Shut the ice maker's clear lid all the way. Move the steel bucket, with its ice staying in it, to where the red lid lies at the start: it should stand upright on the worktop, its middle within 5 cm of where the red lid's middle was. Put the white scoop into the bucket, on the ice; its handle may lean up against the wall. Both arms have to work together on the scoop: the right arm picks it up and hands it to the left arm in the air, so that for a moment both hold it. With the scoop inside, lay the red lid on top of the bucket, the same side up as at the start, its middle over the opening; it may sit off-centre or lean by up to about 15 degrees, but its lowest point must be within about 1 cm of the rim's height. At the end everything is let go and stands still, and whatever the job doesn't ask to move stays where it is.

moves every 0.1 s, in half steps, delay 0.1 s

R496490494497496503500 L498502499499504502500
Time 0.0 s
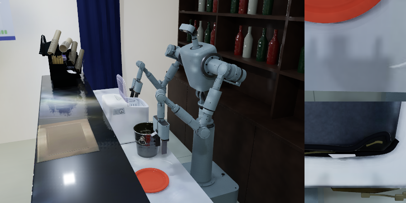C520 R457699790474596491466499594088e522689832 L511700589501600500465500594088e574679604

R495482490492492506500 L491500501500506506500
R488462479484482509500 L484504499501512509500
R482446466478474516500 L479508499502520513500
R475430457470468519500 L474510495502526518500
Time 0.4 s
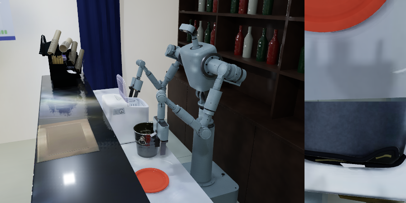C520 R455693786471593480456505589088e522688832 L509701588497600500472499596088e576680602

R473418450465462522500e488492511 L471514492504532520500
R472414452466462524500e484492509 L467514491503534522500
R475416451467460522500 L467514491500534523500
R473416450465460522500 L467516493500534523500e539510492
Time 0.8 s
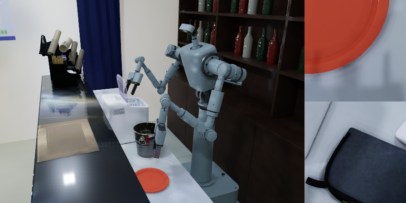C520 R449675774467578448430516569088e518687832 L503705586482598504497495600088e584681598

R471414450464462524500 L468518493502534524500e535508495
R471414450465462522500 L452526492502534524500
R473414450465460522500 L439536492503534522500
R471418442465462522500 L428542494502528518500
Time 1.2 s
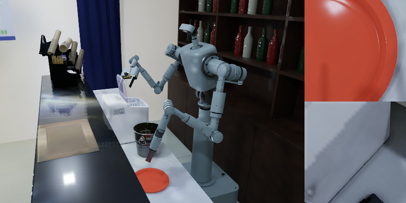C520 R442656763476555420409517539088e511685826 L494710584467594512525496597088e590682595

R475418432465462522500 L422546494502520513500
R479434419471468517500 L429542499501514511500
R484450406476474513500 L434538501501512509500
R493464417482480511500 L448528503502510507500
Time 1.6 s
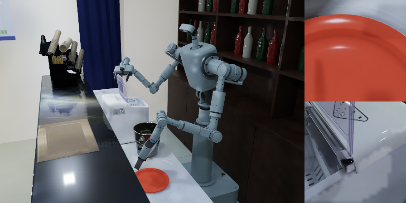C520 R437640746493531405401508510088e502681815 L480721582461590518539498592088e588680593

R496476433487486508500 L459522503501506504500
R498486457492490506500 L470512502501504504500
R500492475495494502500 L480504504
R499496489 L487500506
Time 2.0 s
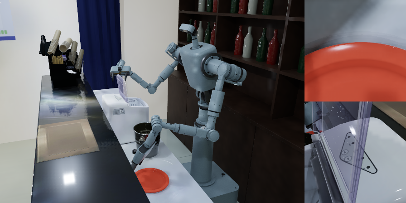C520 R436635733501522402400503500088e498678806 L473726581460589520543499590088e584679593

L492496506
L494494504
R501502504 L494494504
R501502504 L494496504
L494496504
L497496503
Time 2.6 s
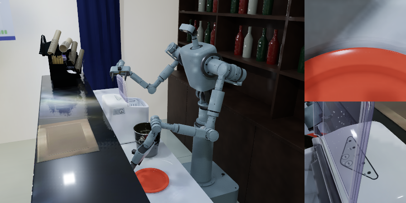C520 R436634732502521402400502499088e498678805 L472726581460589520543499590088e584679593

L497498503
hold
hold
hold
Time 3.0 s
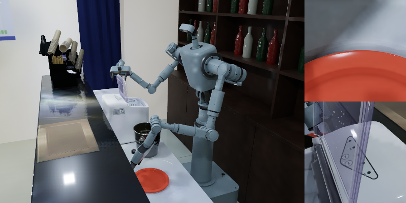C520 R436634732502521402400502499088e498678805 L472726582459589521544499590088e583679593

R500502494500500500462 L497506503
R500502487500500500462 L491514507
R501504479500500500479 L485528514500502500500
R502508471 L479538518
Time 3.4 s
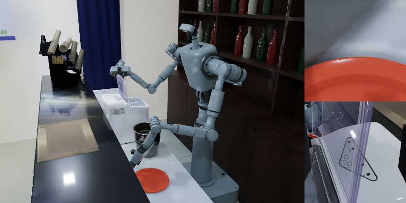C520 R436634730501521402400502499053e498678804 L470728583459589521544499590088e583679594

R503508467 L486540510
R501508466 L494540504
R502506475 L499528502
R503504484 L500516500
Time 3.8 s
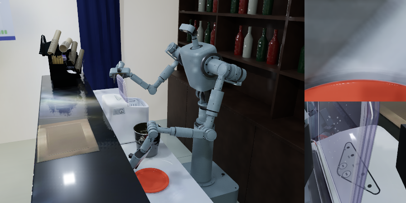C520 R436636724501521402400502499051e500678801 L467735585459589521544499590088e581679596

R501502492 L500508500
hold
hold
hold
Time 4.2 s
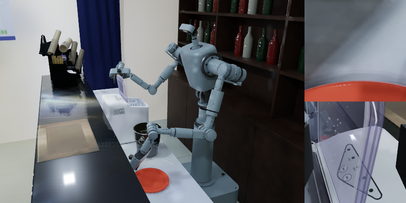C520 R436636722501521402400502499051e500679800 L467737585459589521544499590088e582680596

R509500503499498508475 L510500495
R517500506499494516475 L518498491
R534500512498490529491 L543498479
R549500517498488544500 L564498467
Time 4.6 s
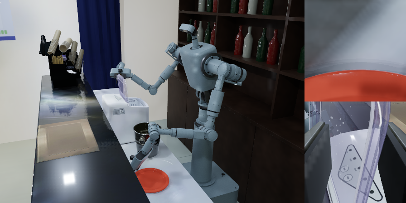C520 R439636723502520402400492496028e502680801 L470737584459589521545499590088e585680595

R557508520498486550500 L577500461
R559514520497484552500 L583502457
R556526521496484554500 L585504457
R557532520496484554500 L584504459
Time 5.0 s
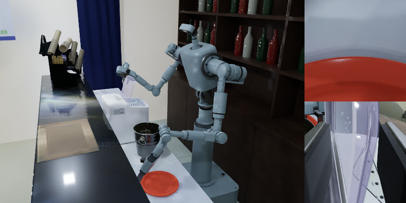C520 R451638727506519402412454486027e509684806 L486736576459589521545499590088e598682592

R553540518496484554500 L585502457
R549546517494484553500 L585502457
R543552515493486552500 L585502457
R538554513493486551500 L585502457
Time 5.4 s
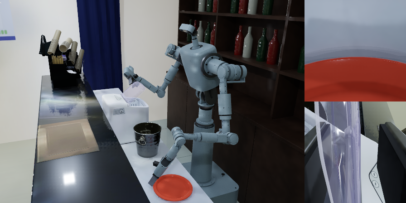C520 R462647731510518402442421479027e520689812 L504736567459588521545499589088e613683590

R530554510494486547500 L583502457
R523552508493488544500 L582502458
R517548506495488539500 L569502467
R511544504495490534500 L554502472
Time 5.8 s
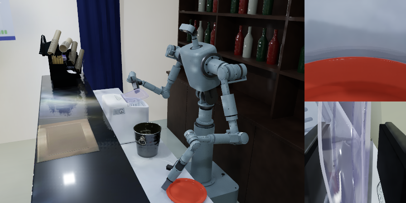C520 R469658733514518403477405480027e530692817 L521736558459589521545499590088e626681588

R505532504496494524500 L536502481
R504520501497496514500 L523500489
R502508501500498506500 L510500495
hold
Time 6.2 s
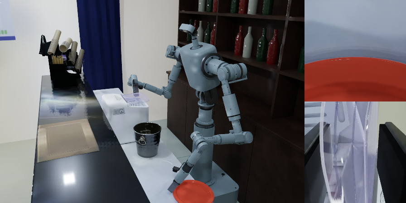C520 R470664733515517403494402482027e533693818 L528737555459589521544499590088e631680588

hold
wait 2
R497500508 L495494502
R494500517 L489488507
R486502535 L474468514
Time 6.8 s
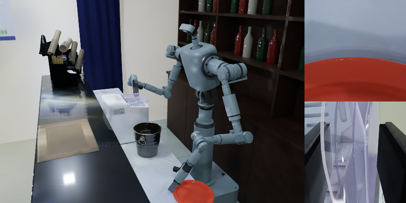C520 R470664734515518403494402481027e533692819 L528736555459589522545499589088e630680588

R482502551 L462452525500502500500
R472506569502504494500 L454430548494512492500
R464514581504506489500 L451414568490518486500
R449534580508514471500 L449406575490520486500
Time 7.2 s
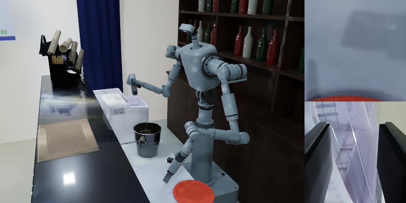C520 R465665747515518403491402481027e531691825 L521725564465591522549498587088e622679584

R440554577514524454500 L447402573489520488500
R440560577515526450500 L447404575487520487500
R440560577515524450500 L446404577489518488500
R440560577518524449500 L440410581489520488500
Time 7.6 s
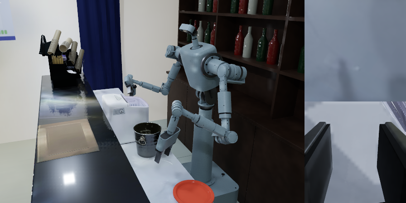C520 R453676763506524403455414476027e528689834 L511705580480596518561498579088e601673576

R440560577516526448500 L437418586490520486500
R440558577515526450500 L429430594489518488500e356460531
R440560577515524450500 L428440600489518488500e363458548
R439560578515524450500 L422458609493518489500
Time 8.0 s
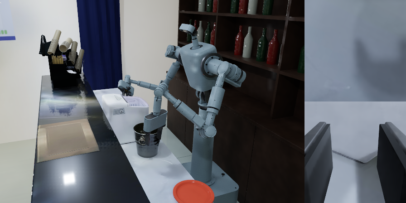C520 R439690780499535406421442479027e523686842 L498689599493599513571496570088e573664579

R440558577518524449500 L421472606493516491500
R443554573515524450500 L426482604493514491500
R444552572514524454500 L428486600494514492500
R455544558512518464500 L442492582494510492500
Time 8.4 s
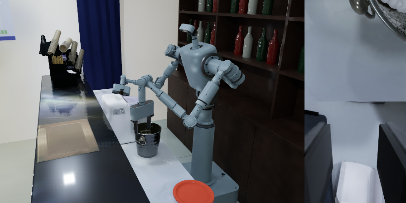C520 R427703796498547412403479491027e513680848 L483685621503600508578493562088e550656592

R463534545510514472500 L454492565496508494500e446472566
R475520529507510481500 L470494545497506497500e465486553
R485510518502506488500 L482496528
R493504508500502494500 L492498512
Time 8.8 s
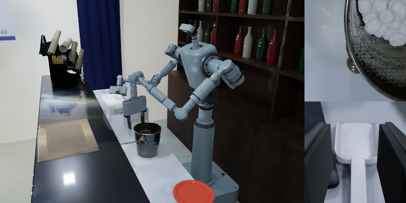C520 R420710805500552415400499499027e505675851 L474684633507600504581492558088e539650604

L499500504
hold
hold
hold
R499510496500500500505 L499506502500500500464
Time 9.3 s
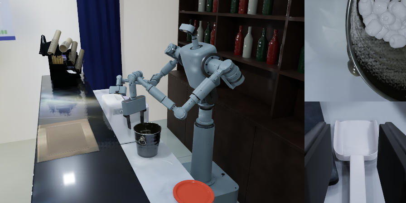C520 R419710805500552415400500500027e504674851 L474684634507600504581492558088e539650605

R499518491500500500505 L499514502500500500464
R498538482 L501532504501500498481
R496558473 L502546505
R496568469 L503548503
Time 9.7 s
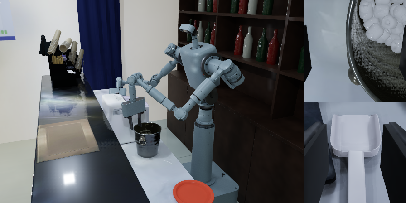C520 R419716803500553415400500500031e504675849 L473688635507600505581492558054e540651605

R495572466 L501546503e516528514
R498560474 L502542501e514526515
R502548482 L503538503
R500532487 L502528501
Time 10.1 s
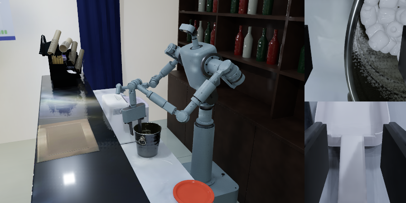C520 R418730797501553415400500500031e502676845 L473697635507600504581492558053e542656607

R501520492 L502518501
R499510496 L500508500
hold
hold
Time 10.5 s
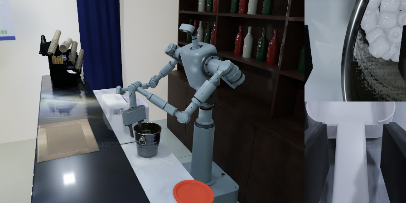C520 R418734796501553415400501500031e502676844 L473701636507600505581491558053e544658607

hold
hold
R500500500500498500468 L500500500500502500460
R500500500500498500468 L500500500500502500460
R500498500500500500483 L500500500500500500465
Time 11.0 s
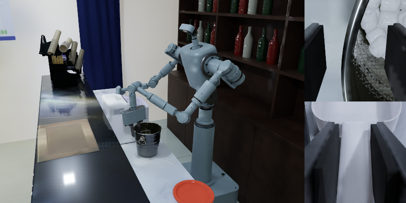C520 R418734795501552415400501499017e501676844 L473701635507600505581491557027e544658607

R500500500500500500483 L501500498500500500483
R500500500502500501483 L500500500500500500495
L500500500500498500495
L500500500500498500495
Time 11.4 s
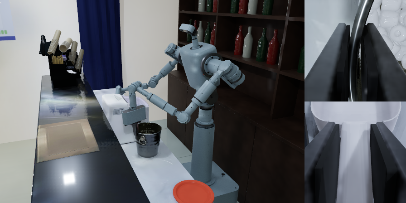C520 R418733795501553415400500499017e501676844 L473700635507600505582491557006e543657607

hold
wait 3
R502494501 L501492496
R502490501 L502484494
R506476502 L503468480503498497495
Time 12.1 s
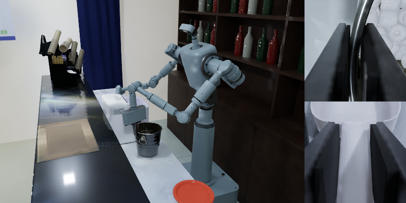C520 R418733795501553415400500499017e502676844 L474700635508600505581491557005e543657606

R508464503 L504456465504498495496
R507452504 L506470439501492498496
R511442506 L510490415500486500496
R515434505 L516498406500484500496
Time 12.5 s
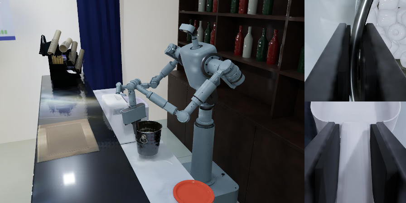C520 R420724796501553415400500499017e505677845 L475694625510599506578489562005e544655602

R517428506 L516500406500484500496e524508466
R520424505 L516500406500484500496e523506470
R525420502 L515500408500482500496
R532416500504500501490 L514500405500482500496
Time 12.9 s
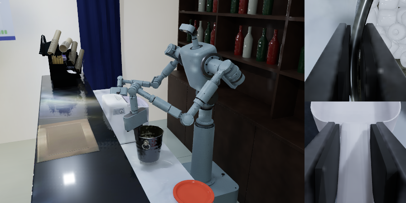C520 R424708797501553415400500499017e508678848 L478694604509599507569489571005e549655593

R536414500 L514500405500484500496
R538412500506498502490 L516498406500484500496
R538412500506498500490 L516498406500484500496
R539412498 L514498405500484500496
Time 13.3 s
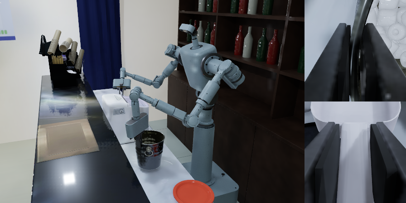C520 R432689797502556417400501499017e511678850 L482694584508599509559489580005e554653584

R540412499506498502490 L514498405500484500496
R539412498506498502490 L515498408500484500496
R537412498503500503490 L516498406500482500496
R532424498504500501490 L515504414500484500496
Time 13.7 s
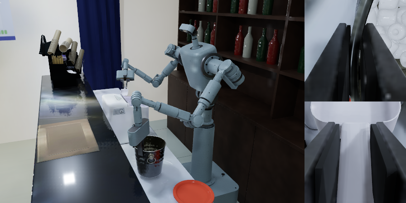C520 R441670796502558419400501498017e508676851 L485694564507599509548489587005e558649577

R528434499504498501490 L512512424500486500496
R522448499 L508524458500492500496e506500496
R517458500504500501490 L504532489
R511472499 L500528500
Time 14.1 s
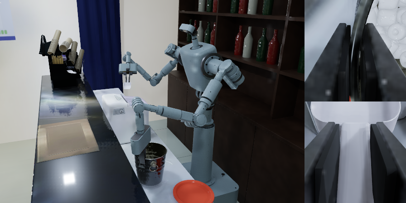C520 R447657796503560420400501497017e504673851 L487698551505599509541489591005e560647572

R506484500 L500518500497502501496
R504494499 L500508500
hold
hold
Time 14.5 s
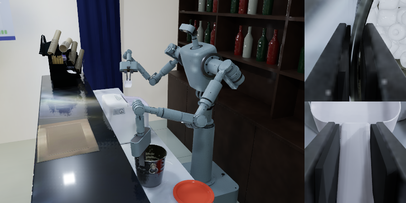C520 R448653796503561421400500497017e502672851 L487700551505599509542490590005e561649573

hold
R503500491 L500498500501500498540
R507500479 L500498500500500500540
R517498457502498501490 L500488500500500500540
R525498439504498501490 L500474500500500500540
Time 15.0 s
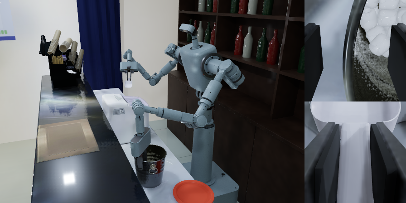C520 R450653793503562421400501497017e502673849 L487700551505599509542490590048e560648573

R534500419506498502490 L499444502500500500533
R540500404506498500490 L499418502500500500513
R542498396506498500490 L498406535503510503500
R542498396506498502490 L501406570504518506500
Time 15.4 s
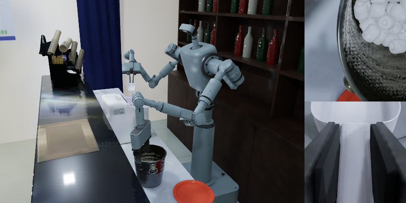C520 R457653775503565424400501496017e500676839 L487687553505599509543489590088e558645573

R544498397506496502490 L505428601504524508500
R544498397506496500490 L504448624505530510500
R544498397506496500490 L505456633507534509500
R544498397506496502490 L507456634506534508500
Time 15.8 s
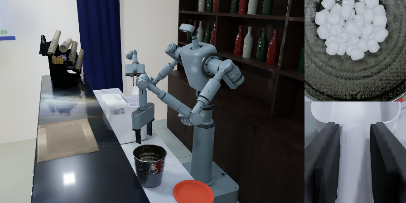C520 R466653753504569428400501495017e497677825 L488672575502599512560489579088e554647578

R544498397506498502490 L508456632506532508500
R544498397506498500490 L505456633507532509500
R545498395506496500490 L507456634507532509500
R545498395506496502490 L506454635507532509500
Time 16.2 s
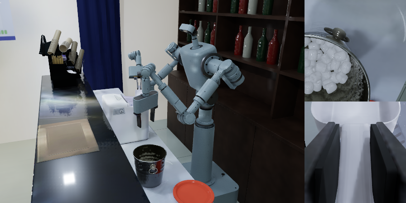C520 R475653730504572431400500494017e495676808 L490663604499599517578490562088e548651591

R544498397506496502490 L508454632506532508500e455500588
R546498397506496500490e513486401 L509456632506534508500e456496591
R544498403506496500490e519486401 L507454638507534509500
R543496407504496499490 L508454636507532509500
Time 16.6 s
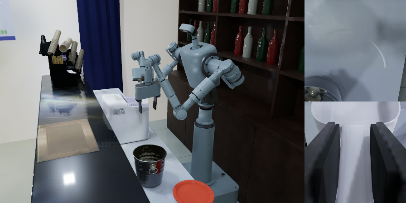C520 R484652708505575435400500492017e495674790 L492654632499598522591492541088e539651608

R532496426 L508454630506532508500
R526498443504498501490 L508456625506532508500e469468553
R517500462e523492453 L508464606504526506500e476470528
R510498478e526498462 L507470583502522505500
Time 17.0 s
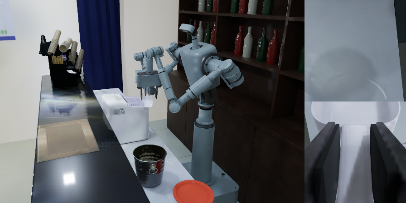C520 R490652694505577437400499491017e498671778 L494644660498596527598496519088e532646622

R506498489 L505480554502514505500
R503500497 L503488533501508503500
L501494515e494486481
L499498504e496488475
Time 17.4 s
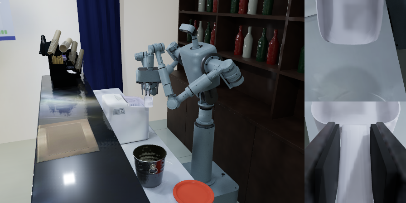C520 R491651691505577437400499491017e500670774 L495641671498596529600499509088e529643626

L499500496
hold
hold
L498506506
L497512509
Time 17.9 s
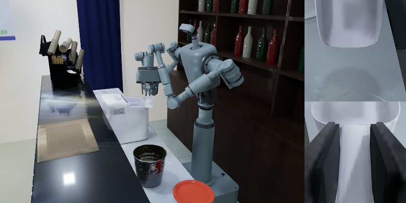C520 R491651691505577437400499491017e500670774 L495641671498596529600499509088e529642623

L495524521
L491534533e506508483
L493542533e508510477
L493548525
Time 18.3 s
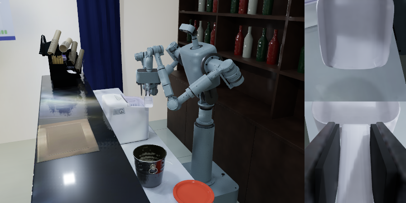C520 R491651691505577437400499491017e500670774 L493646677498595530600499509088e530644623

L498546518
L500540513
L499528508
L501518503e505500480
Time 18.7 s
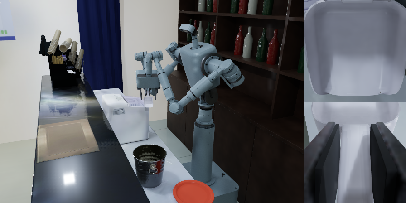C520 R491651691505577437400499491017e500670774 L492655681498596529600499509088e533648621

L502508501e500496481
L501504498
hold
hold
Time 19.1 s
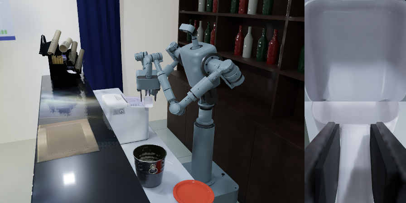C520 R491651691505577437400499491017e500670774 L492657681498596529600499509088e533649619

L501500498500500500466
L500500500500500500466
L500500500500500500483
L500500500500500500493
